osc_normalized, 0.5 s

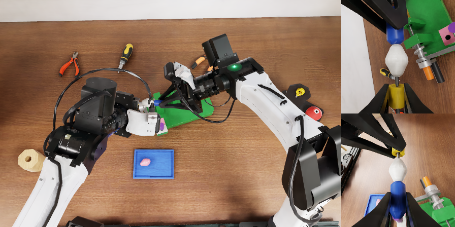R 330 48 210, -15 89 -42, 97 5 -25, 15. L 322 121 224, 61 -35 -71, -72 12 -68, 16. Camera 39 34 883, 36 0 -93, -2 -100 -1

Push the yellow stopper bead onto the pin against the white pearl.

[-0.005, 0.005, 0.000, -0.003, -0.002, -0.006, 1.00, -0.002, 0.040, 0.003, 0.000, 0.000, 0.000, 0.75]
